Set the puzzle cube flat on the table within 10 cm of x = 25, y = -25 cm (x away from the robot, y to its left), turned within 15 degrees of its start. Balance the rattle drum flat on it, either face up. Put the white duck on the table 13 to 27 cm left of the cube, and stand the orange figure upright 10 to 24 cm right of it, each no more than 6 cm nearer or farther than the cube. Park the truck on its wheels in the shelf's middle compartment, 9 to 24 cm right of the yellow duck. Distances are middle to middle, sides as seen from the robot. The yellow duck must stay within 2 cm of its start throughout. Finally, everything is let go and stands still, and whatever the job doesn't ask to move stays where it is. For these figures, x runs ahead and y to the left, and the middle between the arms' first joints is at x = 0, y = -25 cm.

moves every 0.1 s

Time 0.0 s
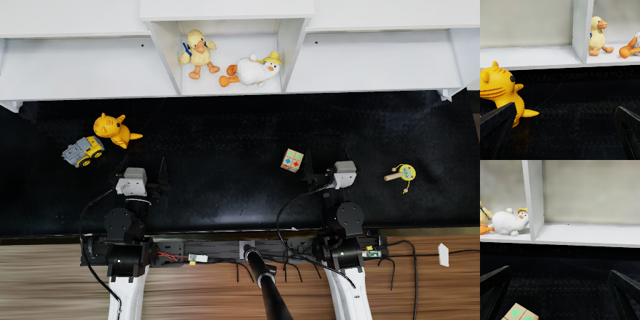C576 R557676303495509599600501505093 L438683299508513599600505492092

R498502500498501500500 L495497502498503501500
R497504499495502501500 L490494504495505502500
R494509498489505502500 L483487508491513504500
R493508497486508503500 L484471510491522506500
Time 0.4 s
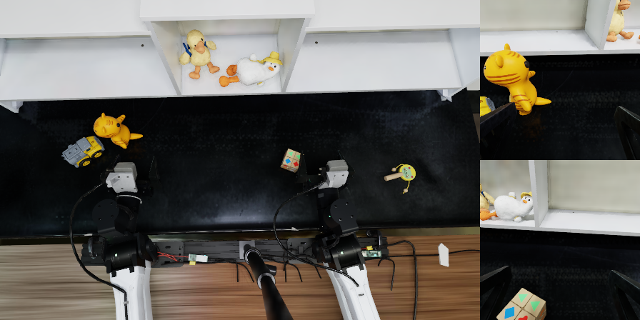C576 R553683302493521597600500507093 L428687301504527596600503495092

R495501496485512505500 L487461513492529508500
R499495497486516506500 L493459514494535509500
R500495498486518507500 L491461514495536511500
R499496499487518508500 L484459516498534513500
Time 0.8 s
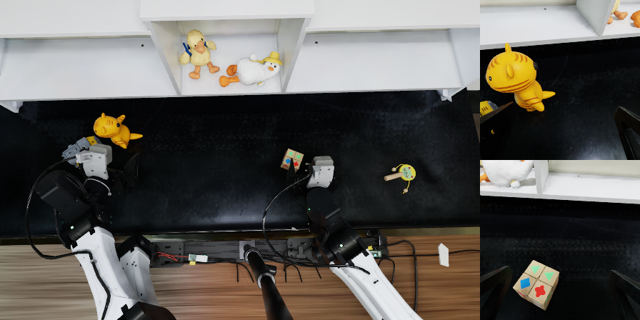C576 R548690300500546589600498500093 L421682304528549583596494472092

R496495500487519509495 L477459519502533516500
R493495501488518510495 L470462521503531518500
R489495503488517511500 L464469522504529519500
R487496503489516512500 L460476522504527519500
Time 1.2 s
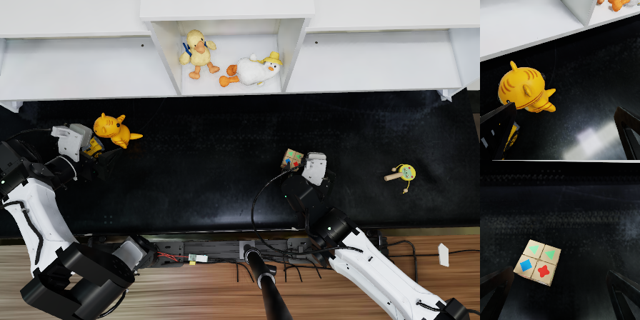C576 R547695297512566574599497487088 L412676309548560564584490447092

R488492505495513511500 L469483517506520517500
R486492505496511511500 L471490516505518516500
R486494504495509509500 L475493513501515513500
R484494505495508509500 L473496515500514511500
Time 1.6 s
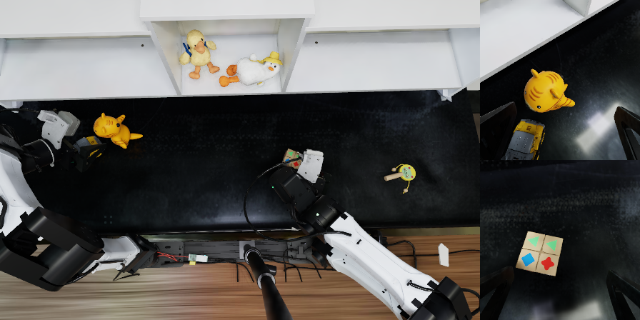C576 R545697296516575564597498477088 L404674314552567553574495433092

R485493506497506508500 L478497511500511509500
R486495505497506507500 L484499511502509508500
R486493505497505507500 L489500510502507507500
R486493506497504506500 L493501510502505505500
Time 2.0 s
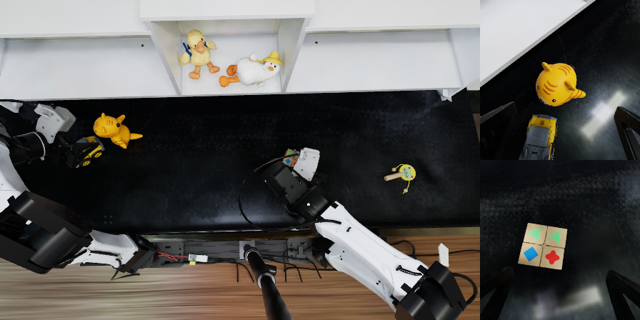C576 R543700295518581556596498472088 L400676316552571547569498428092

R486493506498504506500 L494501510501504503500
R487494506498504506500 L496501511501504503500
R489493506499504505500 L496499510502504503500
R489493506499503505500 L497497508502503502500
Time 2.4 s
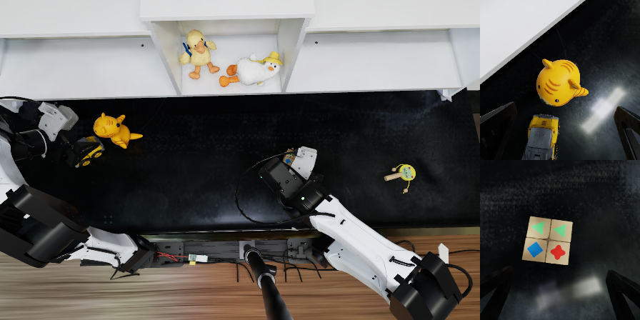C576 R541701295518585550595498470088 L400679317552573544567497426092

R489492506499503505500 L496494507503502502500
R491492507501503504500 L497493507503502501500
R492491508502503504500 L497493507503501501500
R493490508503502503500 L497493507504501501500
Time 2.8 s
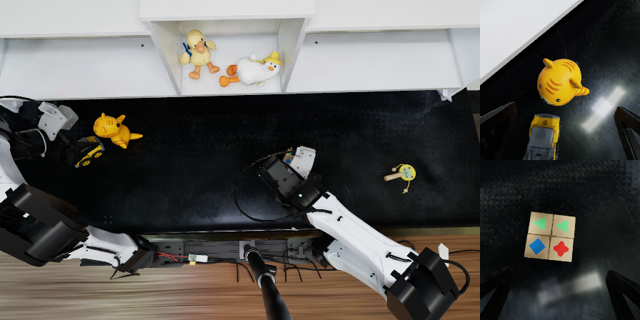C576 R540702294517586547595498469088 L399679317552573544566497425092

R494489508503502503500 L497493506504501501500
R494489508504502503500 L498493506503501501500
R494489509504502503500 L498493507503501501500
R494489509504502502500 L497493507504501501500
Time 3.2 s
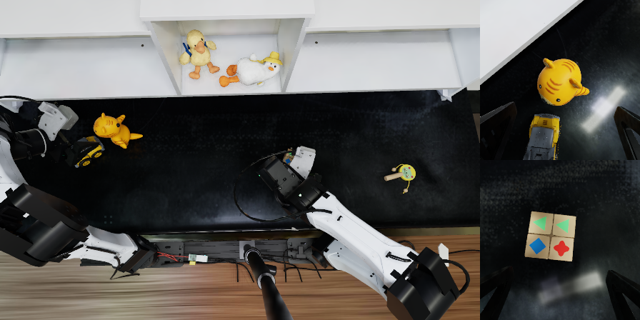C576 R540702294517587547595499468088 L399679317552573544566497425092

R494489508504501502500 L498493507504501501500
R494489509504501502500 L497493506504501501500
R494488509504501502500 L498493506503501501500
R494489508504501502500 L498493506503501501500
R494488509504501502500 L498493507504501501500
R494488509504501502500 L497493507504501501500
R495498515504504502500 L501500510503502501500
R496508522504507502500 L505507513503502501500
R499518527504507502500 L510517517503503500500
R505524527503506501500 L516526515500502497500
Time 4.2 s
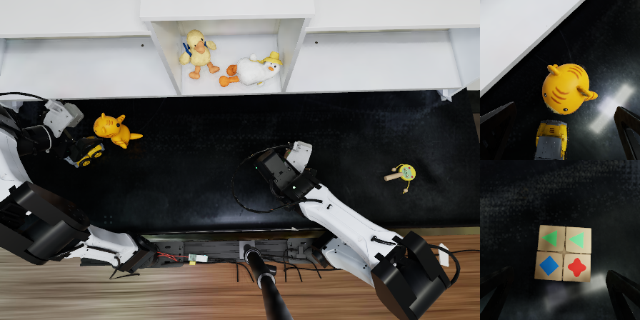C576 R539707301516585550593503464088 L401682321551574545564503423092

R509525520501503499500 L518529514499501495500
R511526514499501497500 L518529513498499495500
R508516508499500497460 L516524511499499495500
R505508504499499498460 L515520509498499494500
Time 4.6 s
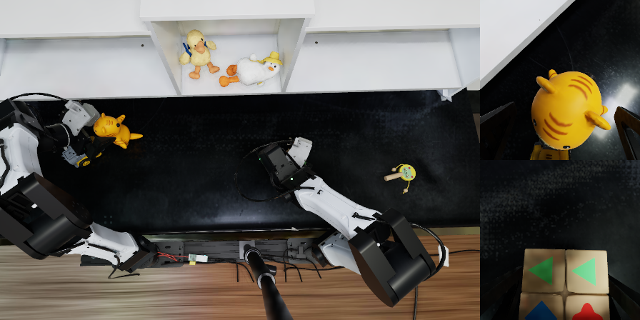C576 R541714305518585549592503461059 L405691325552573544563503422092

R503502502500499499460 L510513506498499495460
R502501503500500499460 L506507504499499495460
R502501502500500499460 L504502503500499496460
R502500502500500499460 L504501502500499496460
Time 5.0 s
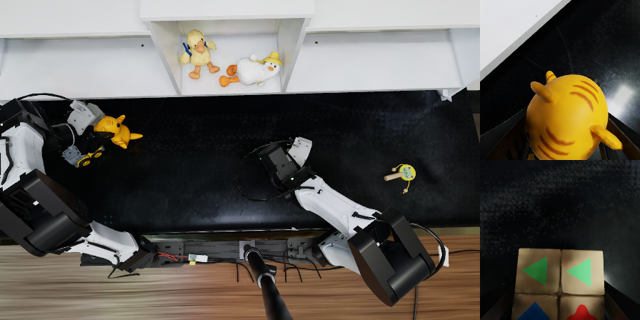C576 R541714305518585549593502462049 L406693326552573543563501423054

R502500502500500499460 L504501502500499497460
R502500502 L504501502501500497460
R500486504 L504501502501500497460
R498471506 L504501502501500497490
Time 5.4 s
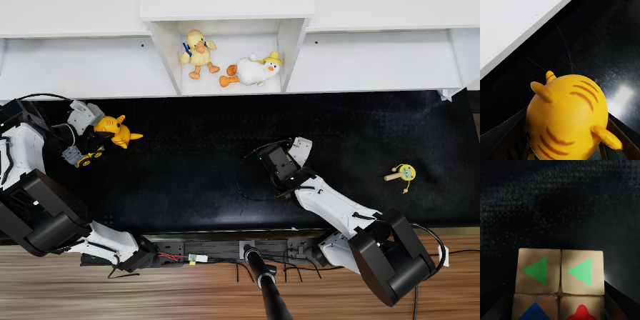C576 R542713304520586546593499462049 L406693326552573543564500423054

R496470509 L504500502501500497490
R492461515506501503490 L503484503
R493456514506501504490 L501468505
R494462513506501504490 L500464506
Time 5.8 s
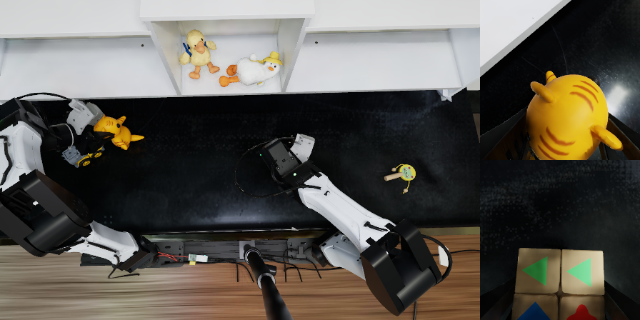C576 R542706304521587544593497463049 L407690325554573541564496423054

R493472515507501504490 L497467510505500501490
R495482512506501503490 L498473509505500501490
R497486510505501502490 L498474508505500501490
R497486510505501502490 L498474508505500501490
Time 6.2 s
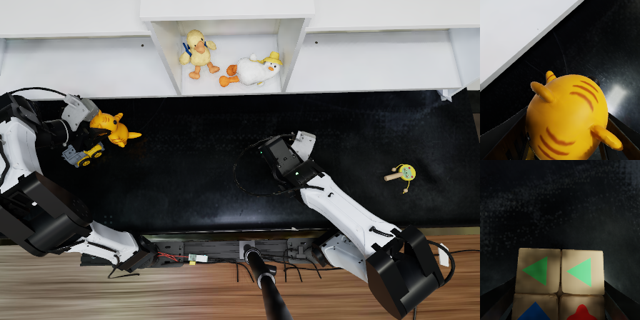C576 R541704305519587545593499463049 L407686325554573541564496423054

R497486510505501502490 L498474508505500502490
R497486510505501502490 L498474508505500502490
R496486510505501502490 L499476508505500502490
R496487509504501501490 L499479507506500501490
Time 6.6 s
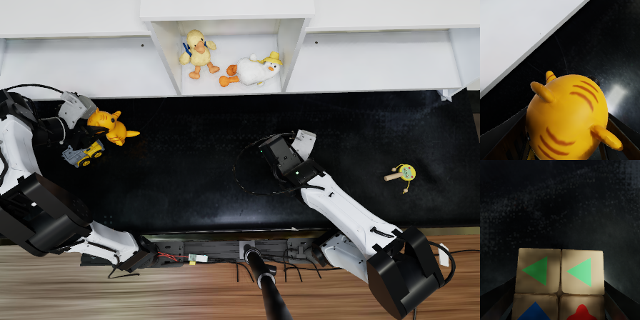C576 R541702306519587547593500462049 L407684326554574541564496423054

R498490506503501501490 L500481507506500501490
R499493504 L500481507505500501490
R500494504 L500481506505500501490
R500494504 L500481507506500501490
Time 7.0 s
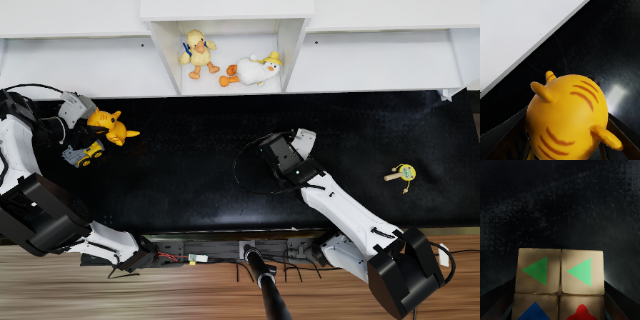C576 R541702306518586547593501462049 L407684325554574540564496423054

R500494504 L500482507506500501490
R499494503 L500482507506500501490
R499494504 L500482507506500501490
R499495503 L500482507506500501490
R500495503 L500482506505500501490
R500496503 L500482506505500501490
R500496503 L500482507506500501490
R500496502 L500482507506500501490
R500496502 L500482507506500501490
R500496503 L500482507506500501490
R500496502 L500482507506500501490
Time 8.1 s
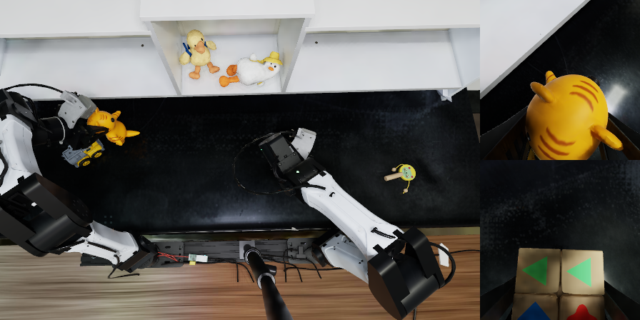C576 R540701306518586547593501462049 L407683326554574541564496423054

R500496502 L500482506505500501490
R500496502 L500483506505500501490
R500496503 L500483506505500501490
R500496502 L501485505505500501490
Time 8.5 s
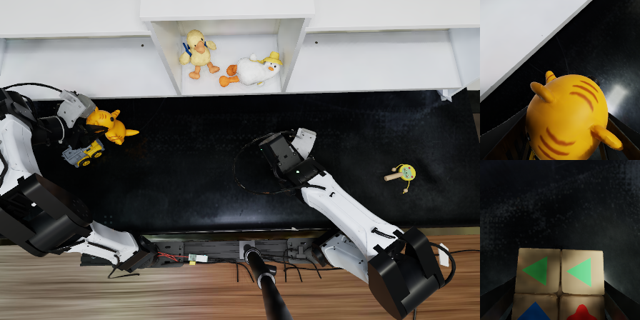C576 R540701306518586547593501462049 L406683326553574541564496423054

R500496502 L501484505505500501490
R500496502 L501485505505500500490
R500496502 L501485505505500500490
R500497502 L501486505505500500490
R500497502 L501486505505500500490
